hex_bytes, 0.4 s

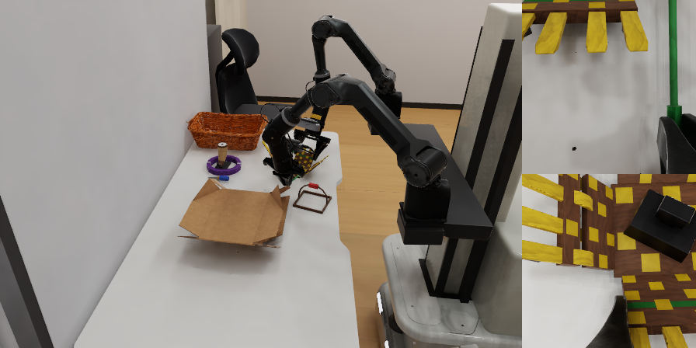R 166 720 1425, -32 85 -43, -81 0 59, 72. L 86 713 1210, 20 94 28, 81 0 -59, 8. Camera 758, 0 49 87, 100 0 0

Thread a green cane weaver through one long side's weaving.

800800800800800800B0086D7FE80D800800800FFF
